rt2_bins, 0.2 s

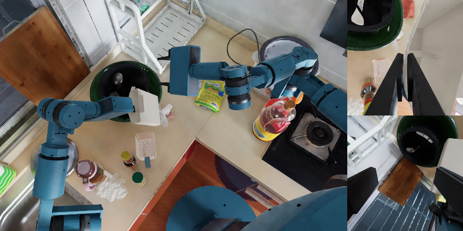R 600 -82 371, 70 29 -65, -69 50 -52, 72. L 576 67 292, 0 -61 -79, -46 -70 54, 4. Camera 207 139 1074, 32 -22 -92, -56 -83 0

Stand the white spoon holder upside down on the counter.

0 112 150 125 158 135 147 0 128 128 128 128 128 128 255
